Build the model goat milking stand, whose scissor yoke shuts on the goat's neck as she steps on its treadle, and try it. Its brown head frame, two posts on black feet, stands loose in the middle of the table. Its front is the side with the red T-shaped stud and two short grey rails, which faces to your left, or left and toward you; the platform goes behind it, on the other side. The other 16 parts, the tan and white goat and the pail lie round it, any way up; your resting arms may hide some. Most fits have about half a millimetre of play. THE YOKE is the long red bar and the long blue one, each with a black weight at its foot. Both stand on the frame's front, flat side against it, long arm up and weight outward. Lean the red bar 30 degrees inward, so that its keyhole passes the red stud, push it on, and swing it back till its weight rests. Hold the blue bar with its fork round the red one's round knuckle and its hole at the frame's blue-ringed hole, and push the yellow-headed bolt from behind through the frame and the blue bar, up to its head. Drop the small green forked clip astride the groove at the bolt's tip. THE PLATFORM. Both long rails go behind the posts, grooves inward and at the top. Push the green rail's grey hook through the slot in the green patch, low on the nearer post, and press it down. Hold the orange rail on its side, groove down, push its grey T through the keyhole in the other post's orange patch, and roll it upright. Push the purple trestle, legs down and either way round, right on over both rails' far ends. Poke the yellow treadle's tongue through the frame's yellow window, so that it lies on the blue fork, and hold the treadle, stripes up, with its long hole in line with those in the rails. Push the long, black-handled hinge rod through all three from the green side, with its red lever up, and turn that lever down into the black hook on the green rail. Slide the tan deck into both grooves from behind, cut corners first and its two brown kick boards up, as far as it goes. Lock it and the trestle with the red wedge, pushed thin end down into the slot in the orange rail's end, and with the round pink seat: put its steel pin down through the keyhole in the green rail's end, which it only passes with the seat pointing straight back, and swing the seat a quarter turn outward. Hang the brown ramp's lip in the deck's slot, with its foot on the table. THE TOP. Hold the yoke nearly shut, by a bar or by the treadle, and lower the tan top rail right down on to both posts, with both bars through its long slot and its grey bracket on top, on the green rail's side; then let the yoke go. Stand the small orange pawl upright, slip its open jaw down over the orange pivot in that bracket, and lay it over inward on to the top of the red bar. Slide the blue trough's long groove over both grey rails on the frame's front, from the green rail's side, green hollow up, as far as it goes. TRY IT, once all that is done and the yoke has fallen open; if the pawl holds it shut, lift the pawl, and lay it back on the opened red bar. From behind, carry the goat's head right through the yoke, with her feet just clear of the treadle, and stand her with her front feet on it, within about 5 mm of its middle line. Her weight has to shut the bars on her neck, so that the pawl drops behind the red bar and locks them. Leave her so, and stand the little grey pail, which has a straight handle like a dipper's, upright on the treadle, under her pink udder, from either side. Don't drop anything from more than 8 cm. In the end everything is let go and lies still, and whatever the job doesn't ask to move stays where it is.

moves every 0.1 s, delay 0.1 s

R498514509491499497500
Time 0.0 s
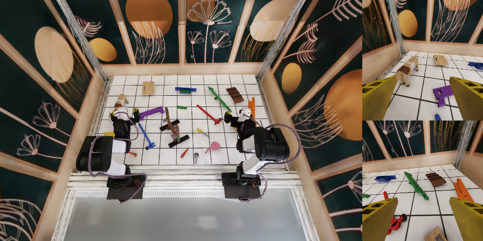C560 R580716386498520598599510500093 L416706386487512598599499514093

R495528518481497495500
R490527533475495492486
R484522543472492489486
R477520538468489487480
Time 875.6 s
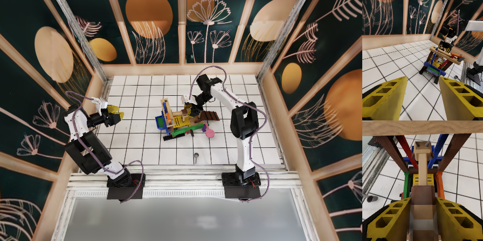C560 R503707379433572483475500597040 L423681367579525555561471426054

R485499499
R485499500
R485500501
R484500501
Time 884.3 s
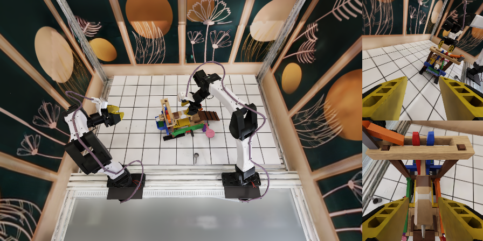C560 R500699378435574484475498597052 L423681367579525555561471426054

R540469501491512490500 L513454503486500494500
R549461506491523486500 L522443502482501495500
R557466506491534483500 L537444496479503497495
R561469504493541481500 L546449490475504499495
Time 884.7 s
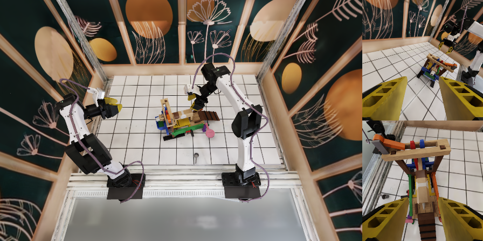C560 R510689381436576490488503599052 L426665370580527553560467427053

R565472499493545481500 L556464482470504501495
R567479496492547482500 L560474477467504503500
R569488493490549484500 L562492471464503507495
R570493492489551485500 L561503469462501510500
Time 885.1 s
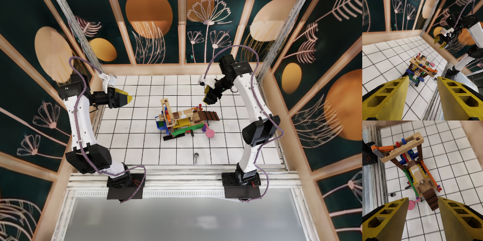C560 R527676381444582511524503597052 L442651367584537540554456428048

R570494489491551487500 L557517466462499515495
R569493487493552489500 L552524466464496519500
R568495483496552491500 L547531465467493524500
R567496482498552492500 L542535466471491528500
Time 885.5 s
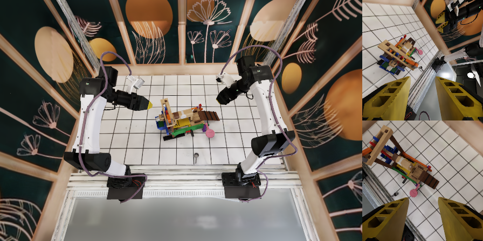C560 R550669375463588530571506570052 L468654352580559511553439442041

R566499483501552493500 L537539467476488531494
R565500487504552494500 L533542470481486534494
R562510488507550495500 L530546475488482536495
R559517490510548496500 L527547479494479538500
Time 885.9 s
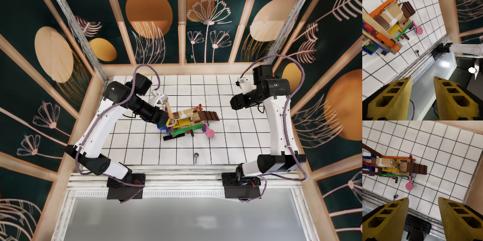C560 R568669363483589542596504529052 L483664334559580492570444455035

R546529493510537496500 L526545482505474536500
R535536499509527495500 L527544486513471534500
R523534505506516495500 L533542489524468527500
R517529508504510495500 L541542494533466521500
